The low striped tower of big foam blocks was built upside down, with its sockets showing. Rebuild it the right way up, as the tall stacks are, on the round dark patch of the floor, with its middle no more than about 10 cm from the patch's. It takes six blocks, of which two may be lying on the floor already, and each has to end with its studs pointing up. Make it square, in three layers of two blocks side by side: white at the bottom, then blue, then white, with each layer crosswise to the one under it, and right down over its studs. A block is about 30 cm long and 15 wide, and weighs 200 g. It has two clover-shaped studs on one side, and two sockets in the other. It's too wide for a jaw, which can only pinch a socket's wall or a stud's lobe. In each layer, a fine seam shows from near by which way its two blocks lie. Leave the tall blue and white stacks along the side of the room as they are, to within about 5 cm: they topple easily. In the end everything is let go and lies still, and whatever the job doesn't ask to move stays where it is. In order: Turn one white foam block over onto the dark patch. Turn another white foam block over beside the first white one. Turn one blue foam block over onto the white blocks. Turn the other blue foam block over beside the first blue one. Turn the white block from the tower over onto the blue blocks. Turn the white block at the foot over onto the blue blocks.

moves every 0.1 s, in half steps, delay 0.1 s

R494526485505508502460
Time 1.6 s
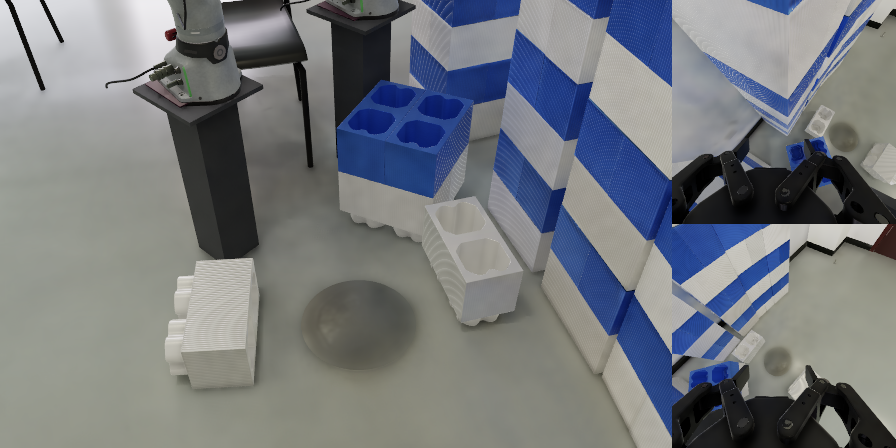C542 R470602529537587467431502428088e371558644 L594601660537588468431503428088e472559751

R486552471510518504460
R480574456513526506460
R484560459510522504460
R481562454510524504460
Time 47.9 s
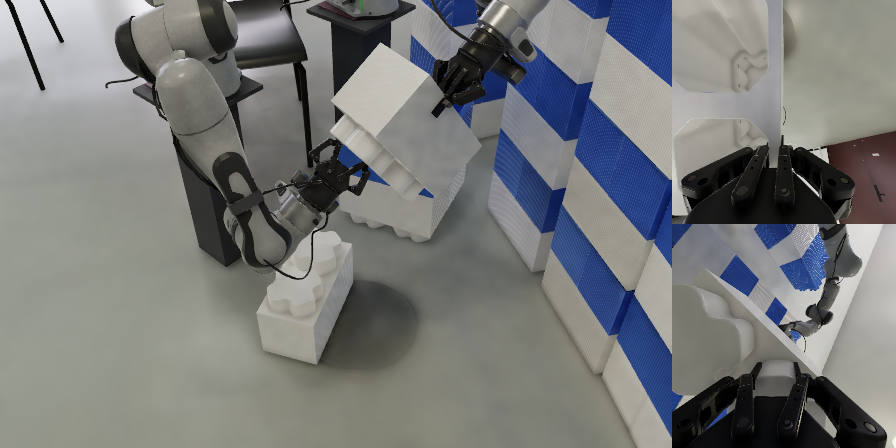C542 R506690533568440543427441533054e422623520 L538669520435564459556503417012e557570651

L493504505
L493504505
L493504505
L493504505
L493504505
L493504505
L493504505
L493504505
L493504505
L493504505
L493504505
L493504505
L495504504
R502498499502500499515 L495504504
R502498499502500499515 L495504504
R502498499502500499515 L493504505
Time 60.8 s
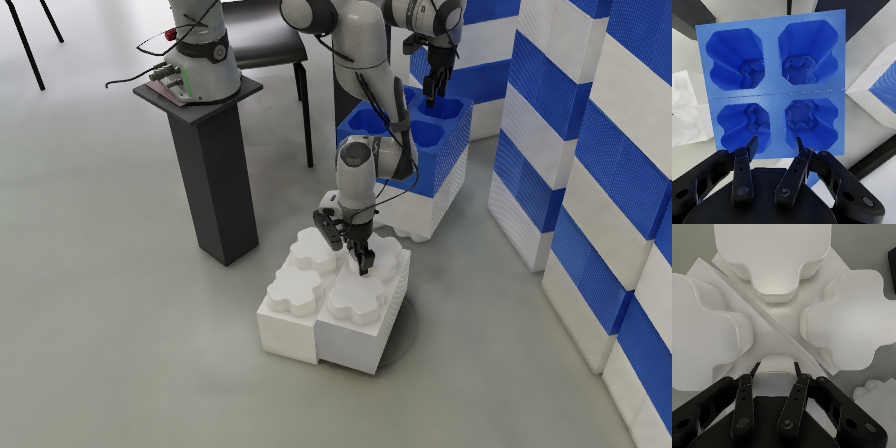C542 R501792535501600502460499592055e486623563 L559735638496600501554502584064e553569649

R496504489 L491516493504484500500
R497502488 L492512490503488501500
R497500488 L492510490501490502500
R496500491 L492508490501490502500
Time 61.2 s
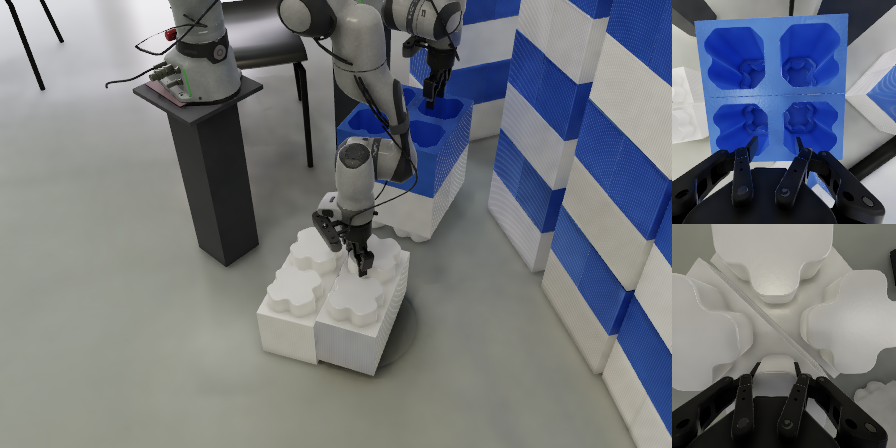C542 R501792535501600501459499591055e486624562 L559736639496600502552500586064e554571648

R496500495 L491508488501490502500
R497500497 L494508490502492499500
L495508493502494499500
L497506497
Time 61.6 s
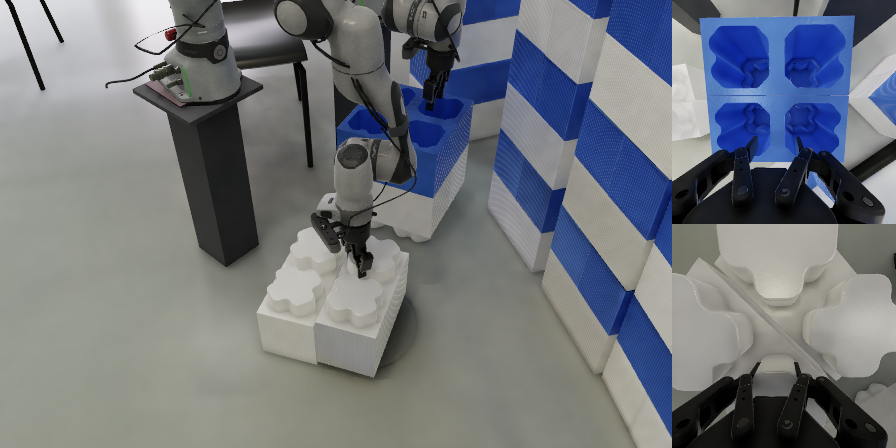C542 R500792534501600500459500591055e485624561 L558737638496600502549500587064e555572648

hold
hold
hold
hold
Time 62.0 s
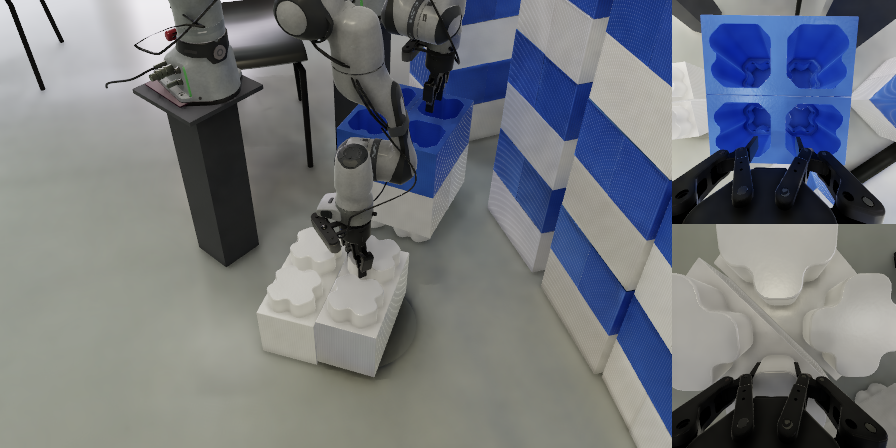C542 R500792534502600500459500591055e485624561 L558738637496600503547500588064e555573648

hold
hold
L503496501
L504496500
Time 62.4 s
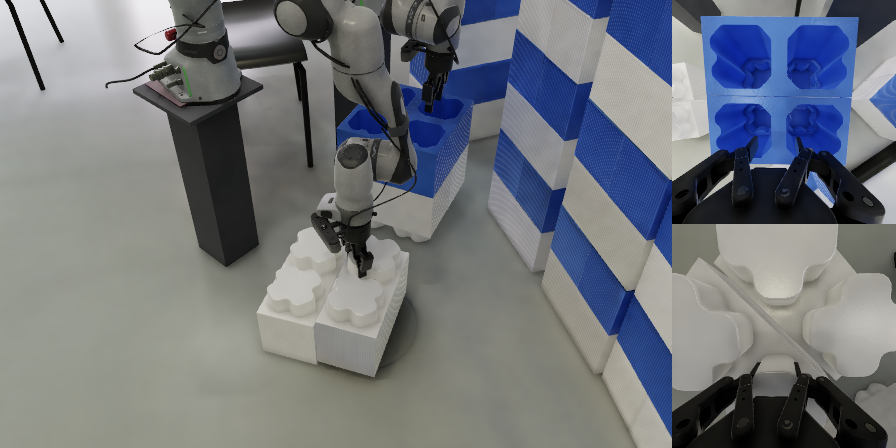C542 R500792534502600500459500591055e485624561 L557738637496600503548499588064e555573647

L504496500
L504496500
L504496500
L502496499
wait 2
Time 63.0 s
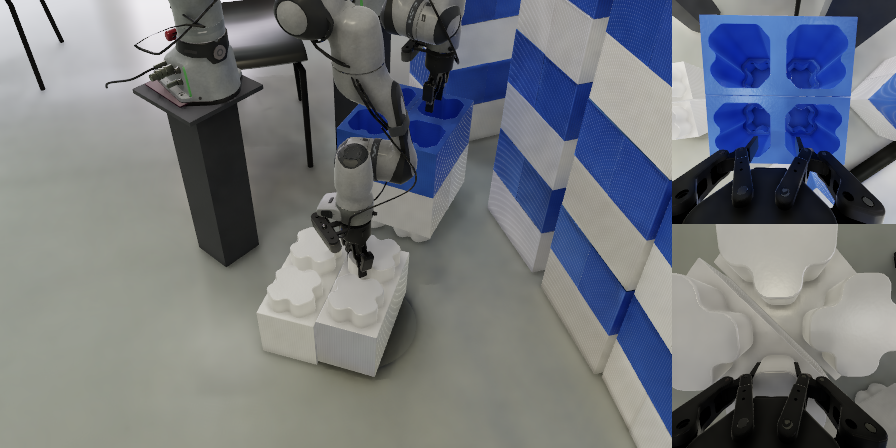C542 R500792534502600500458500591055e485624561 L558738638496600503548499588064e555573647

hold
hold
hold
hold
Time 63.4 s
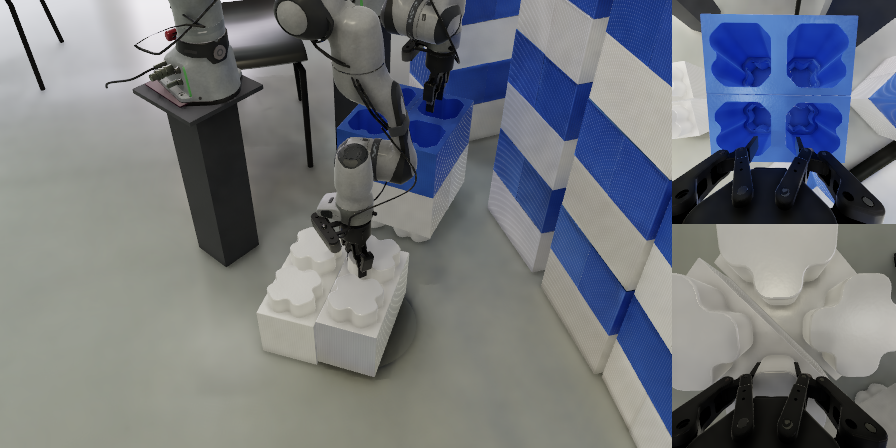C542 R500792534501600500458500591055e485624561 L558738637496600503548499588064e555573647

hold
hold
hold
hold
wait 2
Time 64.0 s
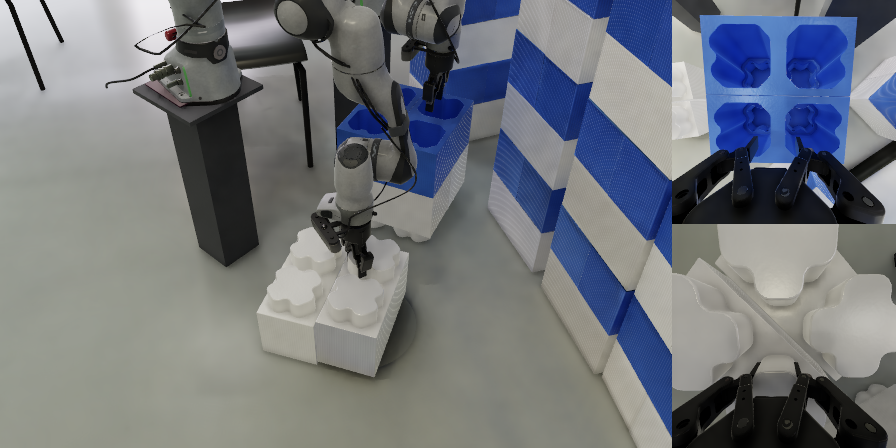C542 R500792534501600500458501591055e485624561 L558737638496600503548499588064e554573647

hold
R501504502503500497490 L496526500
R500506504504500494490 L492546501498502501500
R501506504503498492490 L490554502
R501510502503498492490 L490560506
R501510497503498492490 L493560505
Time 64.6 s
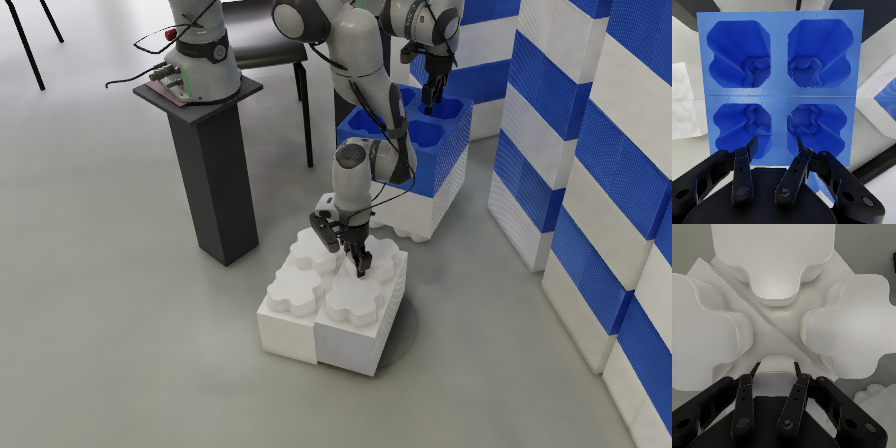C542 R499793535502600501458500591055e483625558 L556741638496600501549501587064e551574645

R503508497 L502550499
R504508499 L506548498
R504508500 L507546497
R505508502 L508546499
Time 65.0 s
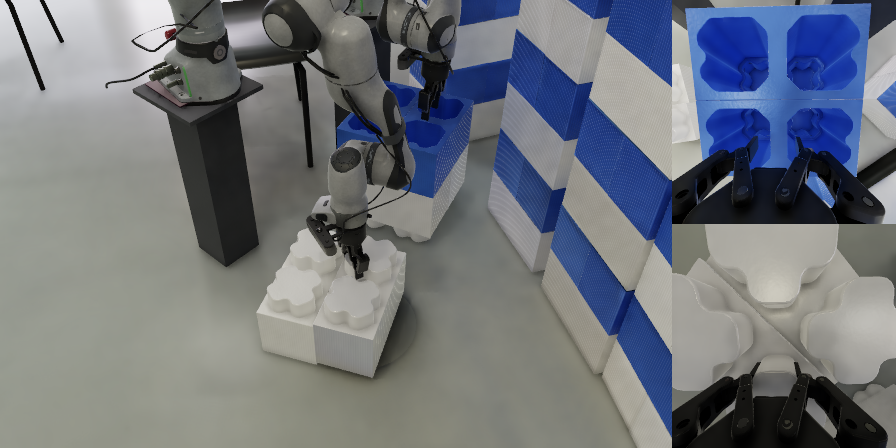C542 R498794535504600502458500591055e480626555 L556745638496600502550501587064e548577642

R507506501 L506540500
R505506502 L504540500
R504506500 L504540499
R504506500 L504538499
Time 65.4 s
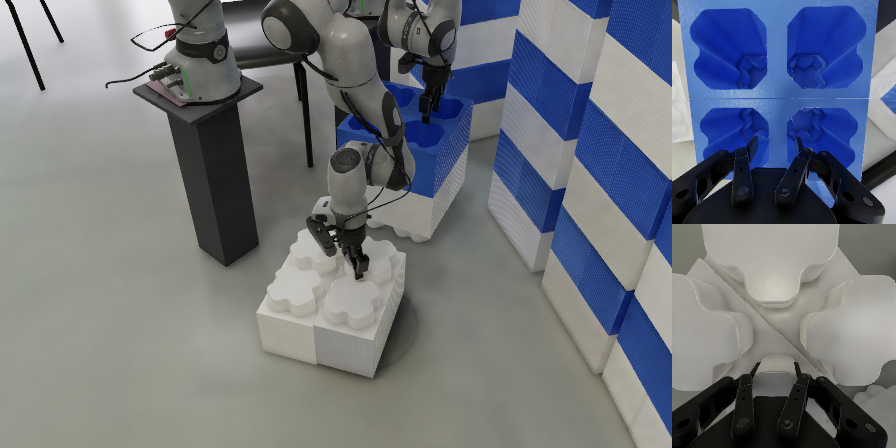C542 R498795535504600502458500591055e480627554 L556748638496600501549501587064e548580640

R504506500 L504536500
R504504499 L504534500
R504504499 L504530500
R504504499 L504528500
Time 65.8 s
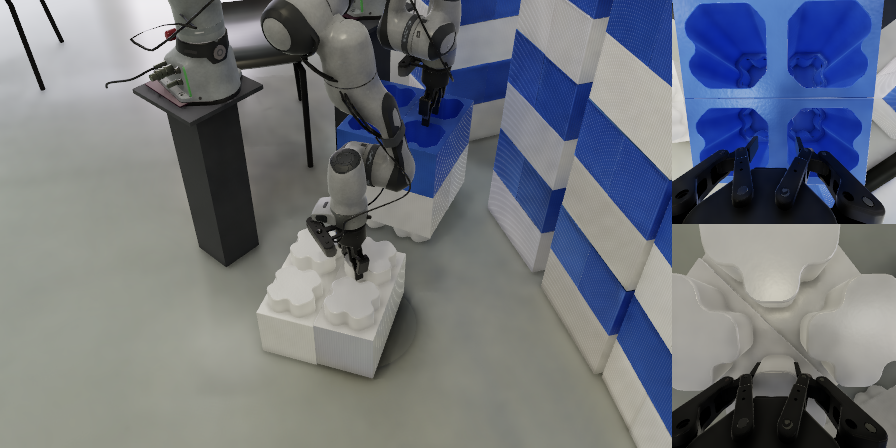C542 R498795535504600502458500591055e480628554 L556750638496600502549501587064e547581640

R504504500 L504526500
R504502499 L504524500
R504500499 L503524501
R506500498 L503522501
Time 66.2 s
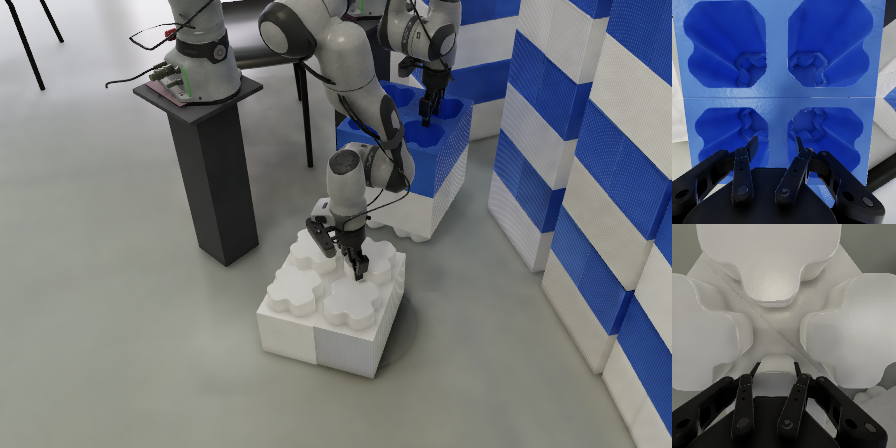C542 R498796535505600502458500591055e479628553 L556750637496600502549501587064e547583639

R506498498e504500505 L503520503
R504500500 L503516501
R504500500 L503510501
R504500500
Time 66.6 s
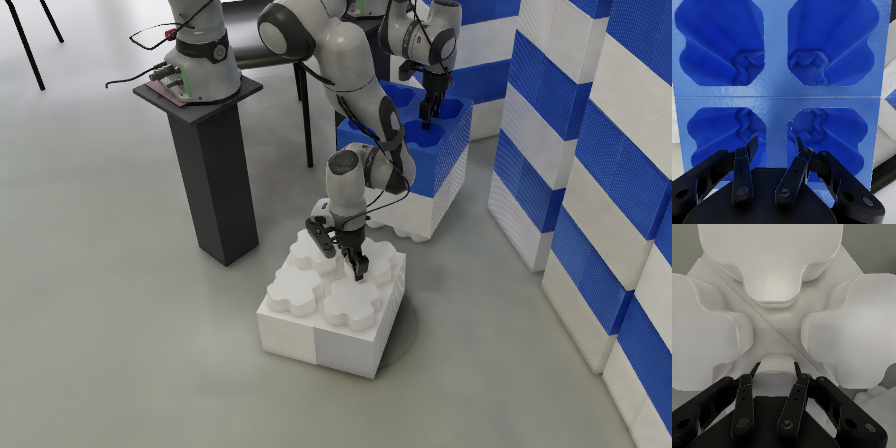C542 R499796535505600502458500591055e478628553 L556753638496600502549500587064e548585638

hold
L500494500
L500494500
L500494500
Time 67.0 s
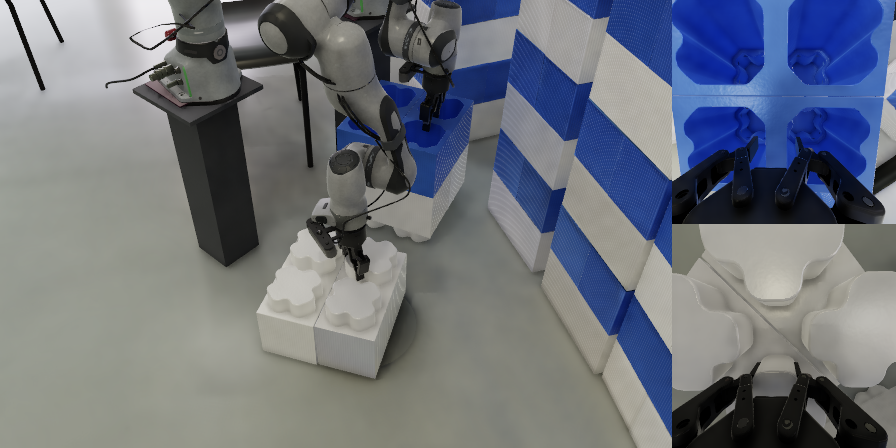C542 R499796535505600502458501591055e479628553 L557754638496600502548500587064e548586638

L500494500
L500494500
L500494500
L500494500
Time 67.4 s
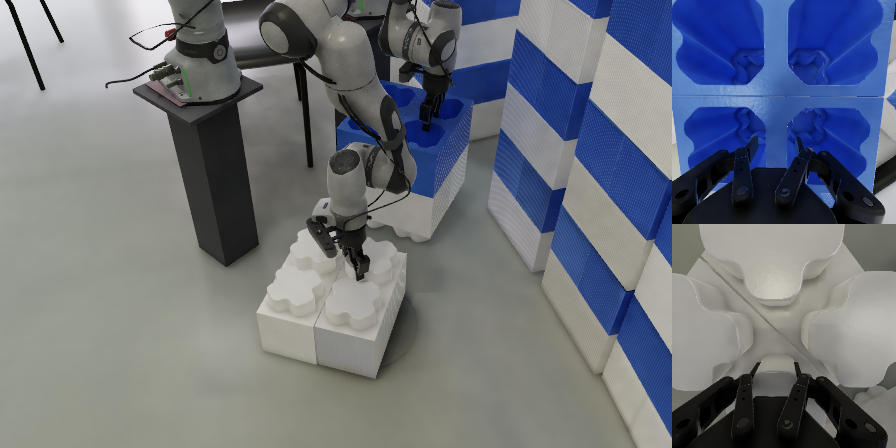C542 R499796535505600502457501591055e479628553 L556754638496600502548500587064e548586638

L500494500
L500494500
L499494503
L499496503
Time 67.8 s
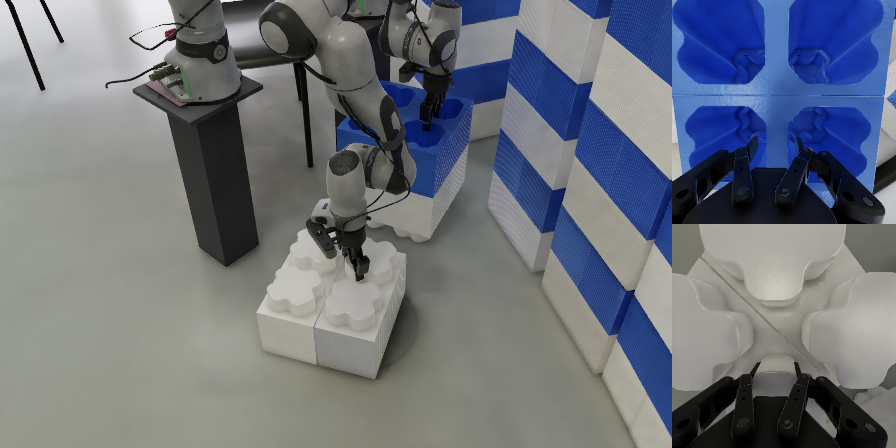C542 R499796535505600502457500590055e479628553 L557753637496600502548500587064e548585638

L498496505
L498498505
L497498503
hold
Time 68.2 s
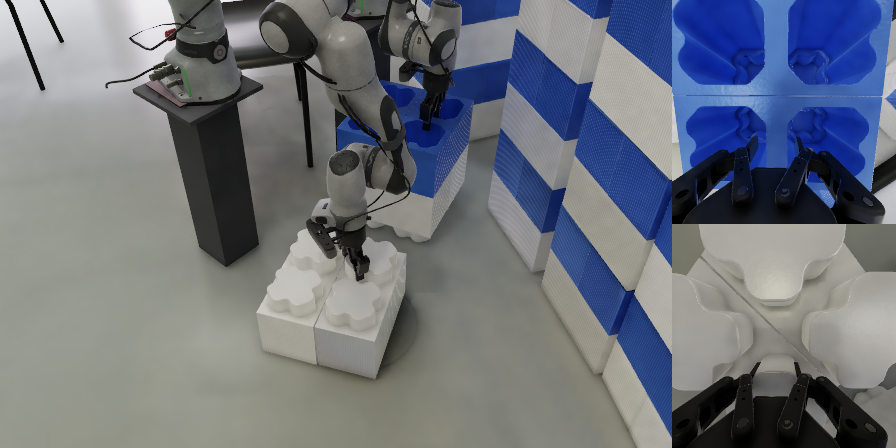C542 R499796535505600502457500590055e479628553 L557753637496600502549500587064e547585638

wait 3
R499500498 L500522500
R499500496500502500490 L500542500
L500548500
R499502496 L501552497
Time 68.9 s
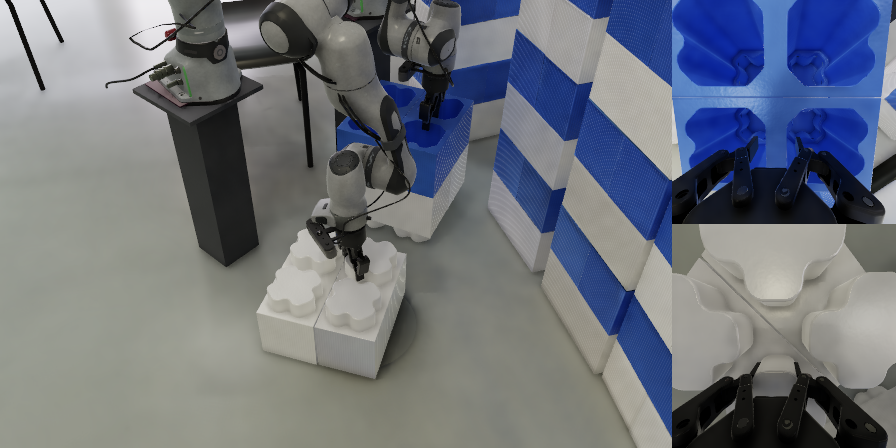C542 R499796535505600502457500590055e479628553 L556754638496600503549499587064e547586638

L503544497
L504532494
R499502498500502500528 L506526493498498501460
R500502500500502500528 L505522491498498501460
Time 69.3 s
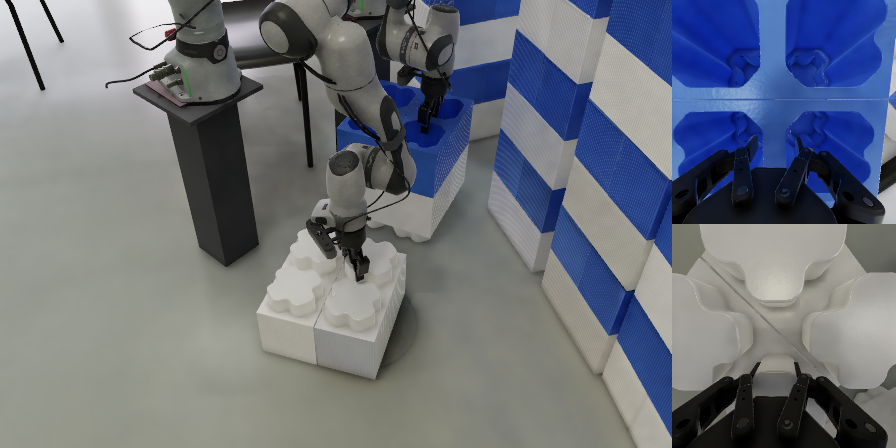C542 R499796535505600502458500591055e479628553 L556756639496600504549499587060e546588637

R500502500500502500528 L505520491498498501460
R498502501500502500520 L506520493498500501460
R498502501500500500511 L505520496498500501460
Re505502507 L505520496498500501470
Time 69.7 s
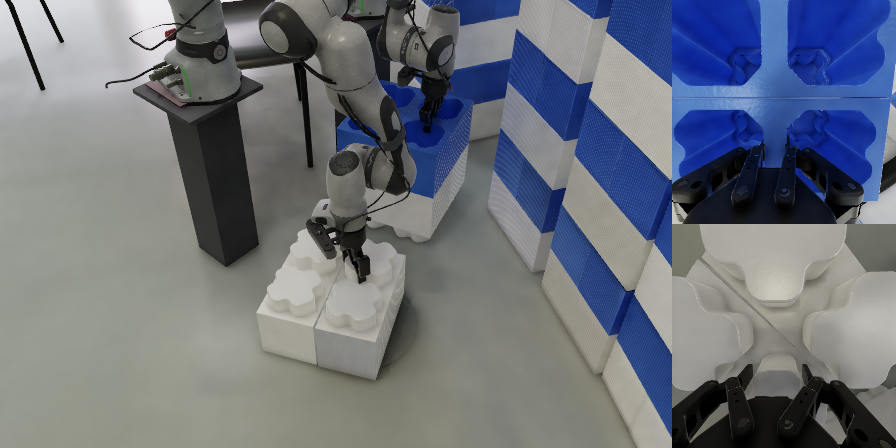C542 R499796534505600502458500591081e479628554 L556756638496600503549499587028e546588637

Re505502507 L503520497498500501473
L503518497498500501474
L503518497498500501474
L503518497
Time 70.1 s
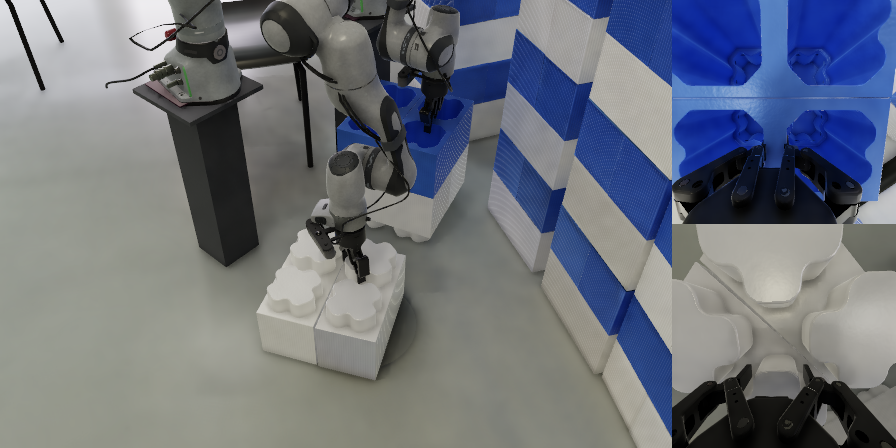C542 R499796534505600502459500591082e479628554 L556757638496600503549499587026e546588637

L503518497
L503518497
L503518497
R500486500 L503506497
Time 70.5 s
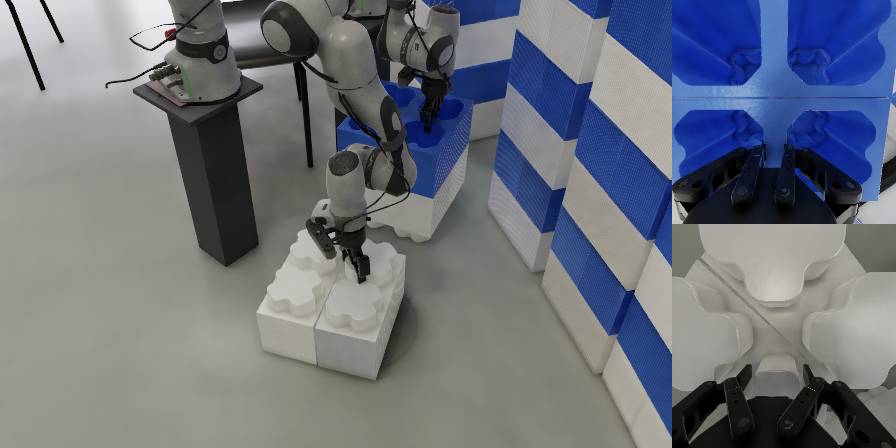C542 R499796534505600502458500591082e480628554 L556757638496600503549499587026e546588637

R501470502 L503494497
R501438502 L503472497
R501406502 L503450497
R515384490505490491500 L503422497
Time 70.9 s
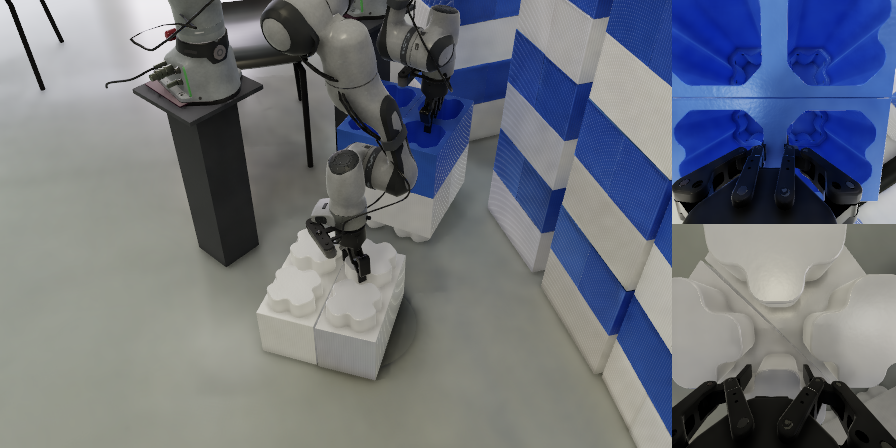C542 R499793534505600501458501591082e479625552 L556756638497600503549499587026e547587637

R529374480510478481500 L502396499
R534366467513468473500e413376397 L500378500
R533364465517464467500e408370405 L501370502
R528360467518460465500 L504368488481504506490
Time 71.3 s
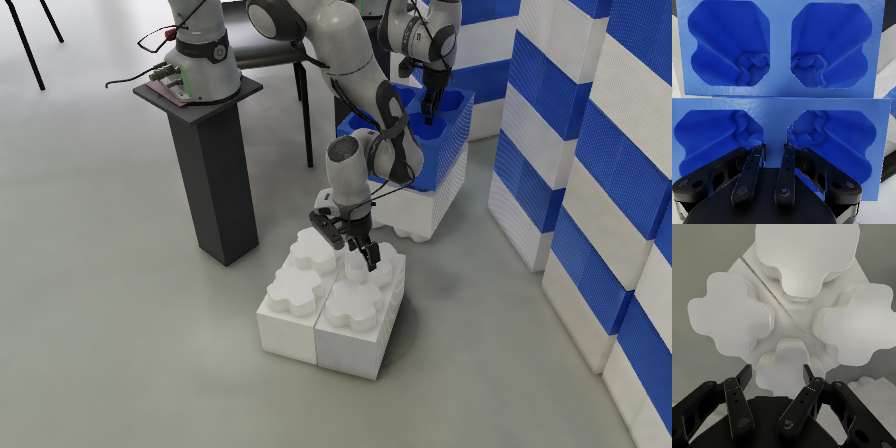C542 R505780530514599505448503586082e474614546 L556747637496600504547498588026e550581641

R524356475518458465500 L506370476465504510490
R525350481517456467500 L501374459453506512490
R525346488517456467500 L491378445447506513490
R514354492515458473500 L482390438449506512490
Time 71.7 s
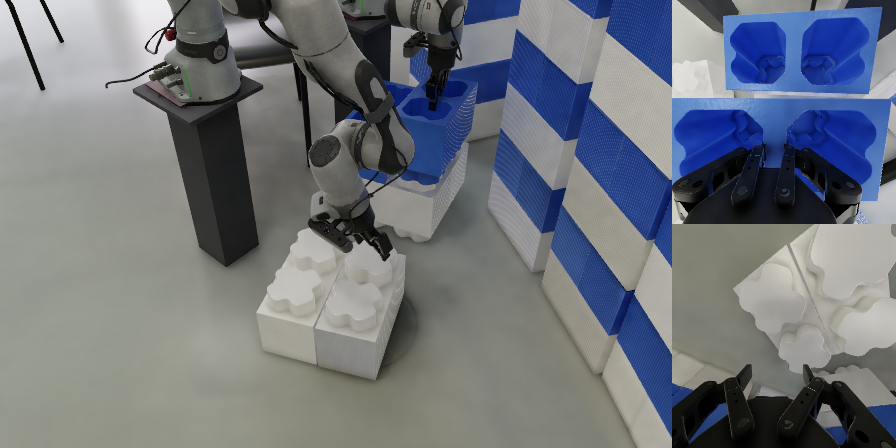C542 R512763522531594517434508574082e463599537 L557734631492599489545514588026e553567651

R504366494512462476500 L477402436452506509490
R495386498511466480500 L474418441458506508490
R493392499511468480500 L471428438460506507490
R492394497511468480500 L471432432460504507490
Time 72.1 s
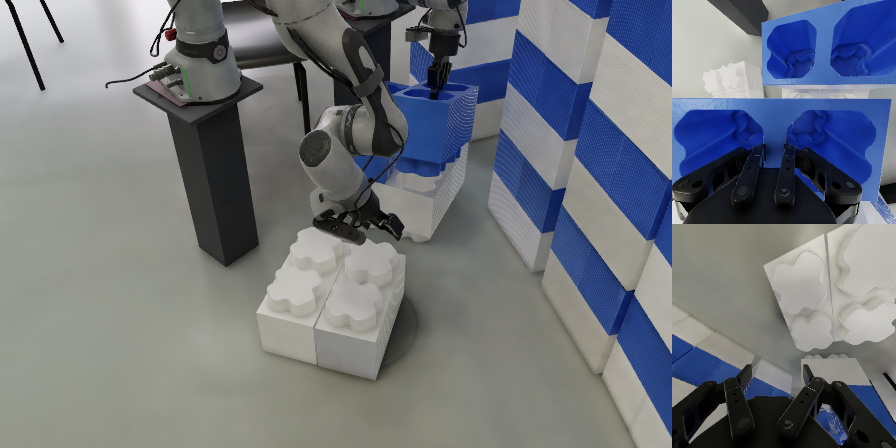C542 R517744518541586530422516561082e457584536 L555722619486592465543538582026e552556660

R491402495510470481500 L472438436461504505490
R490400491510470481500 L472440431459502506490
R490398491509468479500 L470440426457502506490
R490408491508470482500 L473446433461502505490
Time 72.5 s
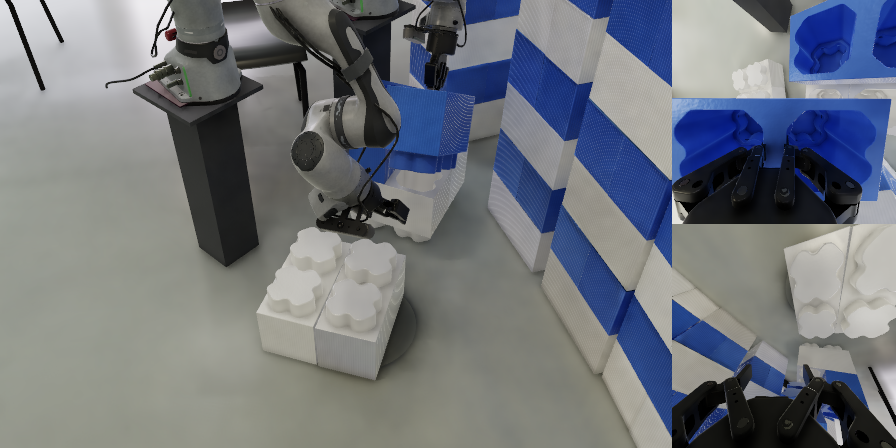C542 R519732516546580540417522551082e452578536 L551718609482585450541553575026e551554662

R493408488507470480500 L472448429460502503490
R495408487507468480500 L470448426458500504490
R493420488506472483500 L471454434463500504490
R495418487507470480500 L468458431461500505490
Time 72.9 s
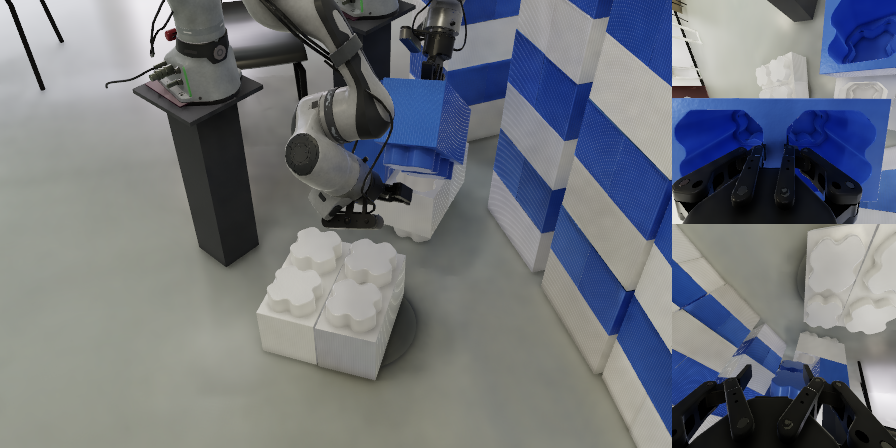C542 R521719514548572550413531540082e447574536 L547713597479573435537568563026e552554663

R495414487509468479500 L466464425457500506490
R494428490506472483500 L471470438463502504490
R492426486507470480500 L468476435461500505490
R494422490508466477500 L468476425457500504490
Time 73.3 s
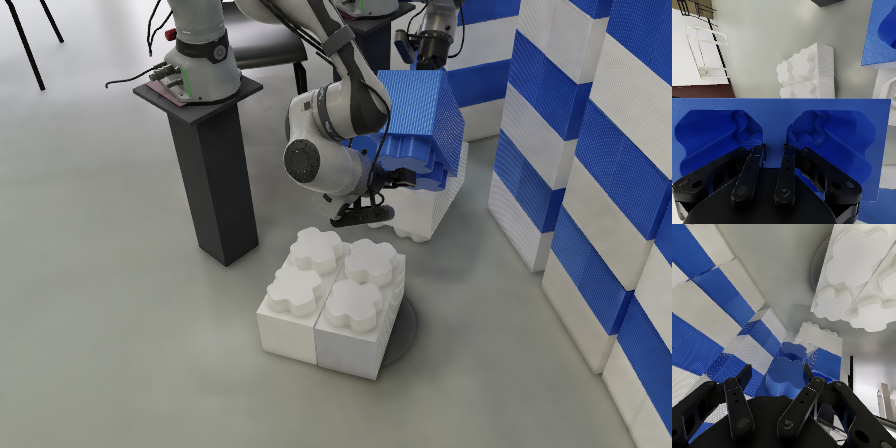C542 R522706513549562561413541528082e443573535 L541708586475557421533581548026e554557661

R493438492506472483500 L475478437463498504490
R496440489507472480500 L473482433461498505490
R494440491508466477500 L471480428455498507490
R495440493511462474500 L467478423449498507490
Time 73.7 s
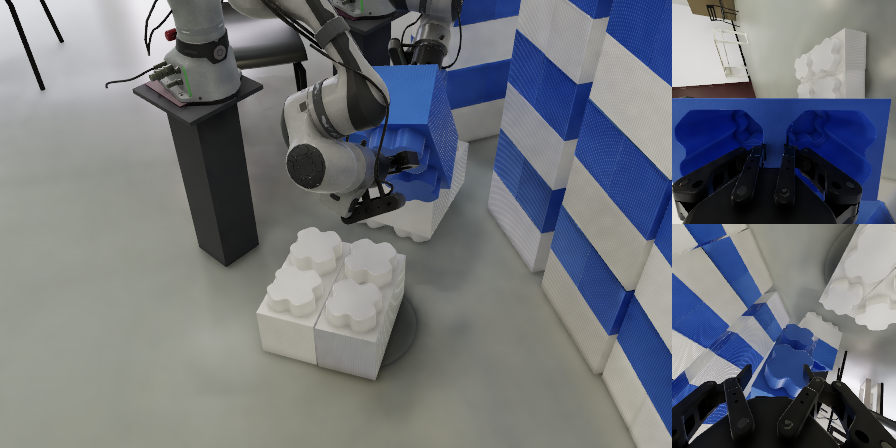C542 R522694513546553571416551516082e441574533 L536706577474539412529590532026e559564657

R496444489512460471500 L463482424445496509490
R495468487509472479500 L474490446459498506490
R496476489507472480500 L474492452459498506490
R493480492507472480500 L476484456459500506490
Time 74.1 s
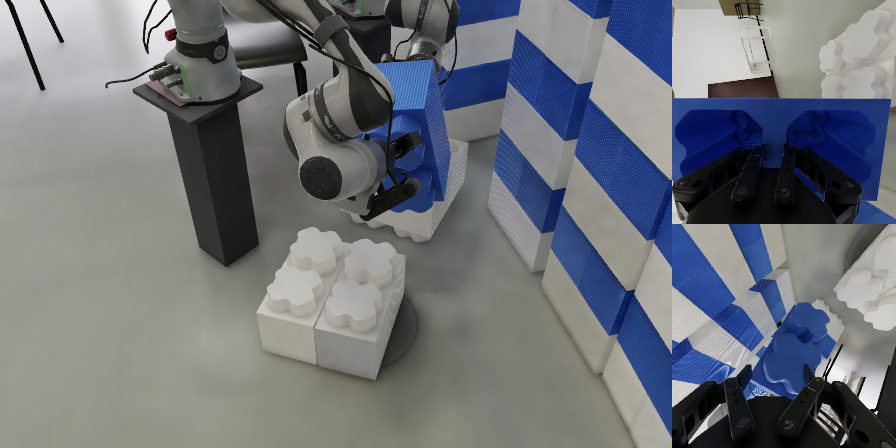C542 R523685513540542581422562506082e440578531 L532706568475519405523596513026e564575652

R493482494506474483500 L477478460461500505490
R493484492506474483500 L476478467461500505490
R493488492507474484500 L477478470461500505490
R491492493505476485500 L479478474463502504490
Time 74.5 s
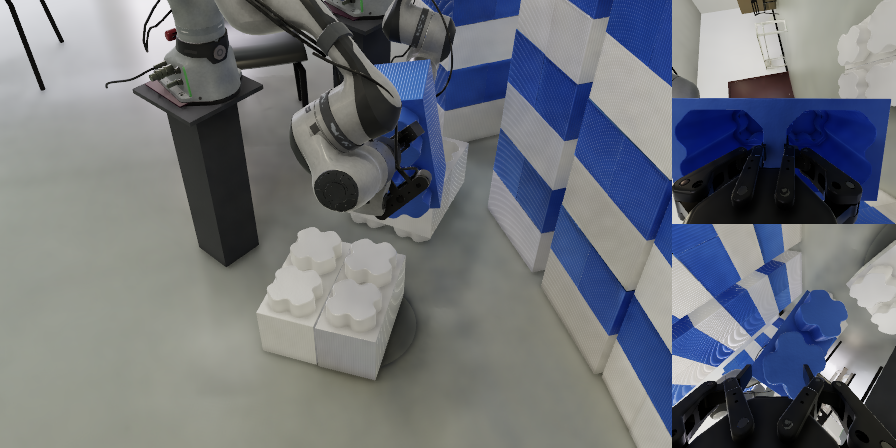C542 R523680514534535587429570500082e441584529 L529705564475505403520598500026e567585649

R492498490504480488500 L482478477467500504490
R490500491504480488500 L484478481465500505490
R489500494504478488500 L483474483463500504490
R490502496505476485500 L481474484459500506490
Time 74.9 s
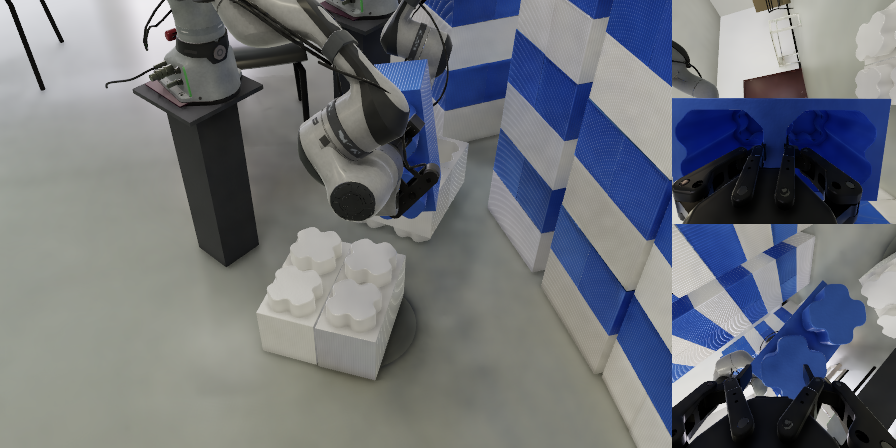C542 R523677515527528592437577495082e442591527 L526705562475489404516597485026e569597647

R493506494502480488500 L484478487465500505490
R494512491500486494500 L490480491473500502490
R494516490498492501500 L493478492481500501490
R491514488495494504500 L495472493487500499490
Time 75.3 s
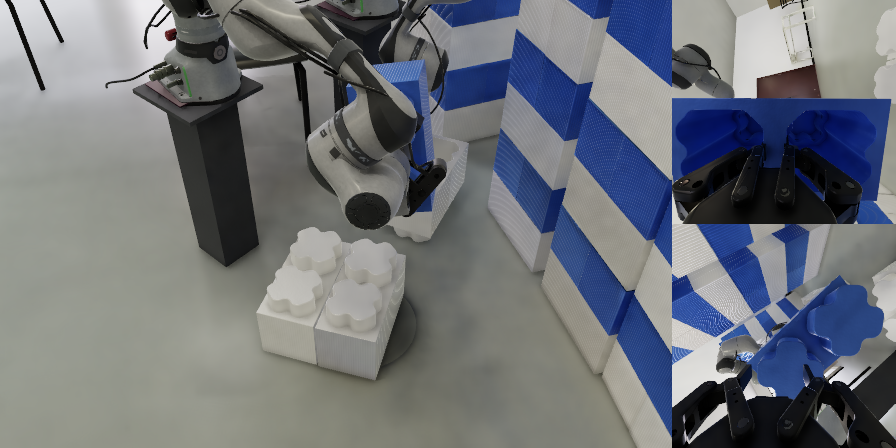C542 R523676516522524595442581493082e443596526 L525706561476480405514596476026e570605646

R490512487495496504500 L496466495488500498490
R488510487495498504500 L496464495488500496490
R492508490 L497470497490500497490
R495506493 L500482500
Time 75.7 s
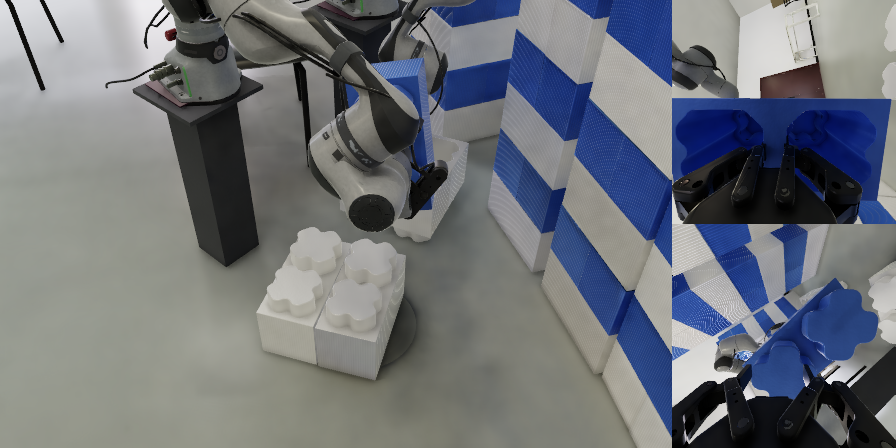C542 R523677515520525595443581490082e444598526 L524704560476476406514595472026e570607646

R497502497 L501490502
L501496502
hold
hold
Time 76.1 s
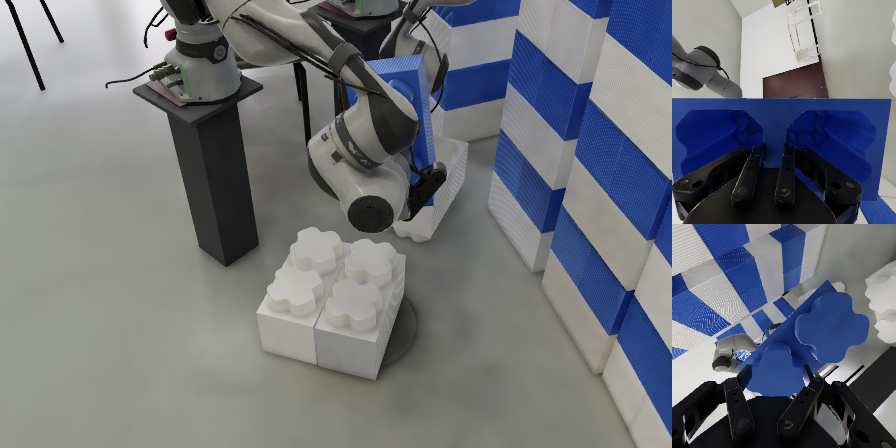C542 R522678515520526595442581490082e443599525 L525702560476474406515594470026e571607647

hold
hold
hold
hold
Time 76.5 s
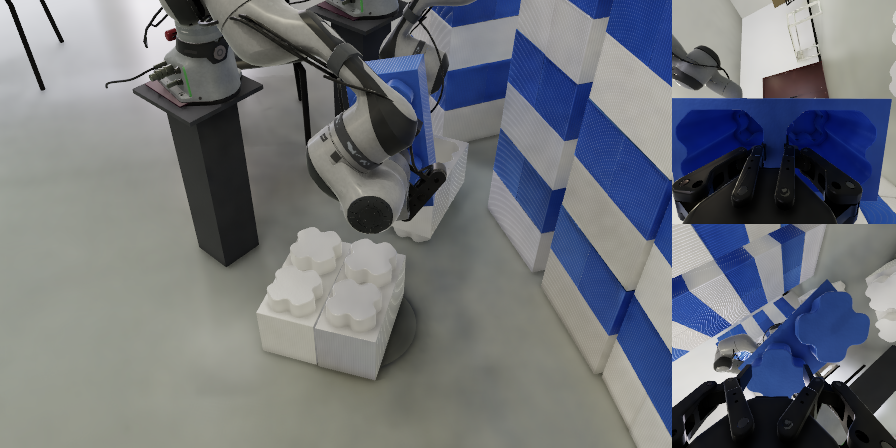C542 R522678514520526595442581491082e443599525 L524702560476474406515594470026e571607647

hold
R508500510
R516502517499500503500
R520508539
R521516558
R516516552
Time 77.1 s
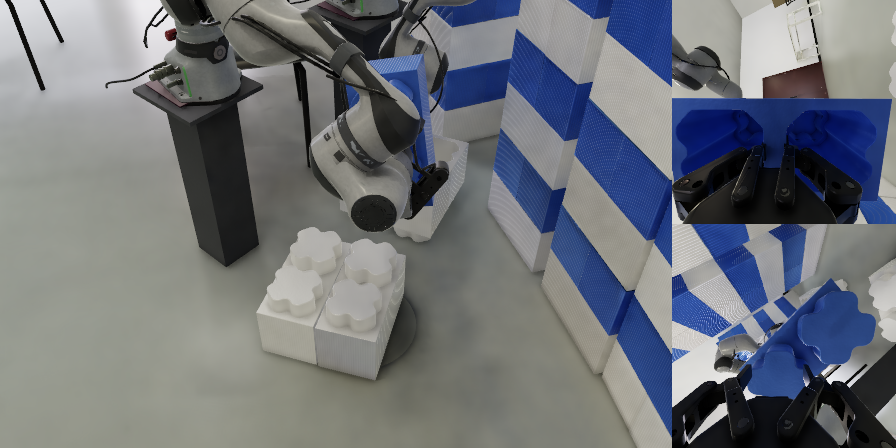C542 R524679518520524595441580491082e444598526 L524702560476474406515594470026e571606647

R513512553
R509508548
R507506545495502498500
R505502539495502498500
